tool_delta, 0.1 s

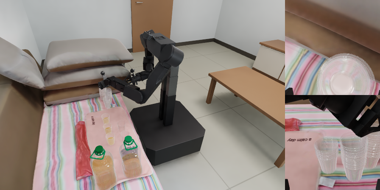R -146 802 1359, -90 26 -34, -35 0 94, 84. L -355 830 1368, -59 61 54, 70 4 72, 78. Base. Camera 1018, 0 56 83, 100 0 0

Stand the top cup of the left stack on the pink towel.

R500500500500500500501 L481504518499497500502 B500500500
